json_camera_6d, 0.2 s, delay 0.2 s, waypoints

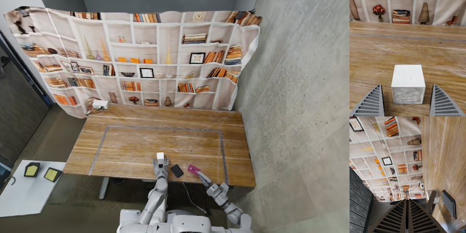R 171 401 1275, -64 -65 41, -17 65 74, 1. L -114 339 1446, -11 -35 93, 99 -8 9, 94. Camera 1366, 2 -63 -78
{"right": {"position": [0.171, 0.401, 1.275], "rotation": [0.748, -0.403, 0.528, -0.175, 0.648, 0.742], "gripper": 0.001}, "left": {"position": [-0.114, 0.339, 1.446], "rotation": [-0.040, -0.932, -0.361, 0.993, -0.078, 0.092], "gripper": 0.094}}

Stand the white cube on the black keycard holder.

{"right": {"position": [0.170, 0.400, 1.275], "rotation": [0.746, -0.411, 0.525, -0.173, 0.641, 0.748], "gripper": 0.000}, "left": {"position": [-0.113, 0.336, 1.448], "rotation": [-0.043, -0.929, -0.368, 0.993, -0.082, 0.090], "gripper": 0.081}}
